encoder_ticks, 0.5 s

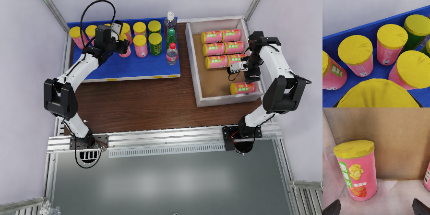R joints -4 93 76 -75 5 -92, 275 -435 126, -4 -9 -100, 100 -3 -3, 90. L joints -23 103 81 -14 3 1, 477 190 198, 72 -36 -59, -44 -90 1, 68. Camera -181 21 1031, 32 -1 -95, -6 -100 -1
2001,3105,2908,1199,2105,998,90,1787,3216,2964,1884,2081,2060,68

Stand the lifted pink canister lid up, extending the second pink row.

1983,3134,2873,1178,2146,935,90,1788,3245,2951,1942,2066,2059,58
